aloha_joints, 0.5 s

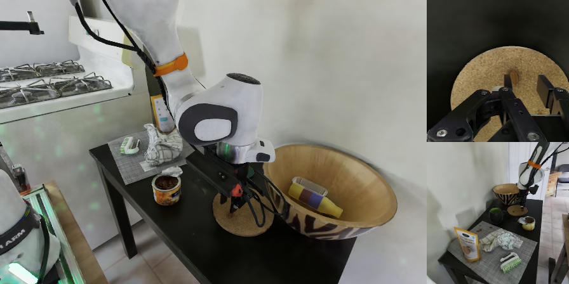R joints -18 15 -6 -142 2 157 -23, 432 -194 54, -2 0 -100, 6 100 -1, 35. Camera 108 -441 503, 61 60 -53, 72 -69 4
[-0.306, 0.268, -0.100, -2.472, 0.042, 2.740, -0.394, 0.40]

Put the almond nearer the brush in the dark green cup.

[-0.329, 0.285, -0.083, -2.455, 0.074, 2.757, -0.432, 0.40]
